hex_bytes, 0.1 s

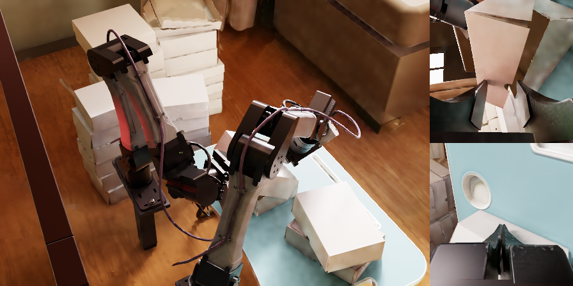R 173 1037 1028, -8 83 55, 54 50 -68, 0. L 47 980 937, 82 32 47, -22 94 -26, 47. Camera 1341, 0 69 72, 100 0 0

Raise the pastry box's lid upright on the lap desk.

8127FE7FF800800800FFF80577880A7C27FC7F971E
